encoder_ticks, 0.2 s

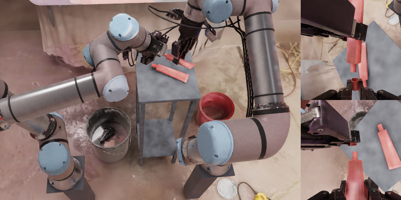R joints 91 -108 82 -50 -77 138, 253 -155 1122, -24 21 -95, 63 -71 -32, 35. L joints 13 -106 101 -117 -74 -124, 311 -82 1100, 39 -43 -82, -67 47 -57, 14. Camera -396 54 1892, 52 -9 -85, -10 -99 4
3086,822,2980,1475,1167,3623,35,2194,839,3201,718,1206,634,14

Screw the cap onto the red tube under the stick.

3085,822,2980,1475,1167,3623,0,2191,836,3200,719,1208,635,0
